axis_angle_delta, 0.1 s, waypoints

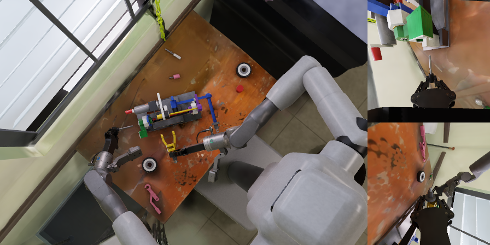R 360 126 111, 54 73 -43, 17 40 90, 34. L 606 206 59, 39 -61 -69, -57 43 -70, 16. Camera 368 78 1330, 3 -6 -100, -78 -62 1

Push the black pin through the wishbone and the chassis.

right position: 1.4 1.7 -1.3; rotation: 0.89 0.32 0.32 2.1; gripper: 0.0
left position: 0.4 -0.1 0.4; rotation: -0.34 -0.94 -0.02 0.8; gripper: 0.0
